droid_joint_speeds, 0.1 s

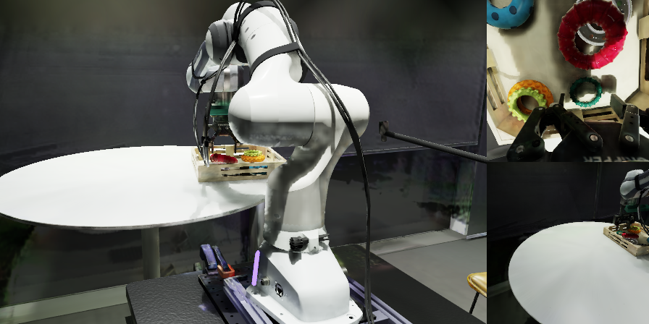R joints -5 51 -9 -65 6 116 11, 753 -136 39, -1 1 -100, 37 93 0, 77. Camera -641 381 359, 89 -38 -23, -39 -92 0

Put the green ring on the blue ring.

[-0.01, 0.06, 0.00, 0.01, 0.00, 0.06, 0.00, 0.13]
